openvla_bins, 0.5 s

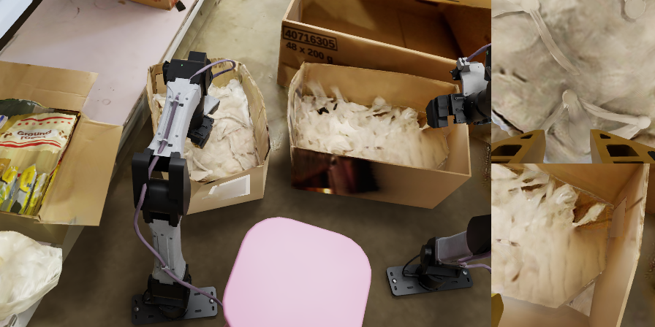R 464 -110 1047, -4 5 100, 99 -11 5, 94. L -134 -58 1158, -11 49 86, 90 41 -12, 27. Camera 1145, 0 -52 -86

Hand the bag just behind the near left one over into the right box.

128 128 128 128 128 128 255 124 139 154 127 132 132 71
